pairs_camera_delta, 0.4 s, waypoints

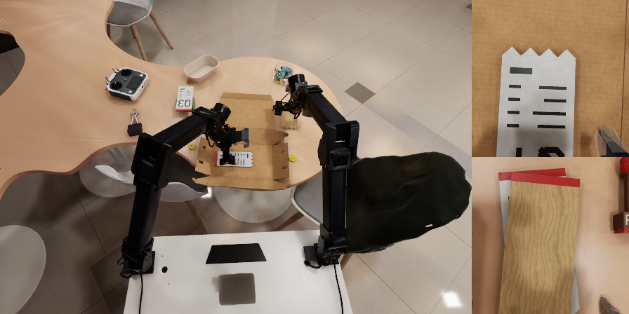R 243 -191 1072, 6 9 99, 99 7 -7, 86. L -5 -15 979, 46 48 75, -2 85 -53, 87. Camera 875, 1 -53 -85

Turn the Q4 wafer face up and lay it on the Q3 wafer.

R: position x=+1 y=+9 z=+42 rotation rx=-2.3 ry=-0.8 rz=+1.3 grip=+1 | L: position x=+0 y=+0 z=+0 grip=+1
